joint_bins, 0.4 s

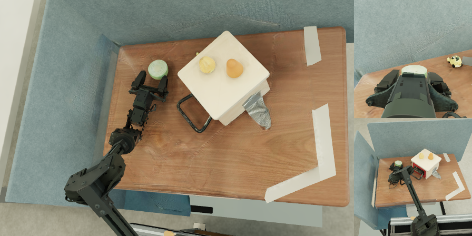R joints 31 44 14 47 -63 -12, 444 151 33, 98 -9 -15, -12 -98 -16, 47. Camera 163 -243 784, 22 38 -90, 14 -92 -35

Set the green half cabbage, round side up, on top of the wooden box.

126 135 120 126 130 128 250
